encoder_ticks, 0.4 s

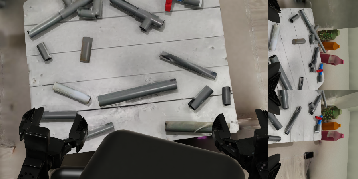R joints 46 -13 3 -117 -8 9 -1, 275 -228 205, 81 12 -57, 14 -99 0, 82. L joints 47 15 -3 -118 8 9 0, 266 214 207, 80 -15 -58, -17 -99 1, 82. Camera 119 29 1308, 18 0 -98, 2 -100 0
2574,1897,2079,718,1958,2154,2038,82,2588,2215,2015,708,2142,2147,2044,82

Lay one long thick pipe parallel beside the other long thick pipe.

2536,1807,2092,717,1941,2247,2095,76,2588,2215,2015,708,2142,2147,2044,82
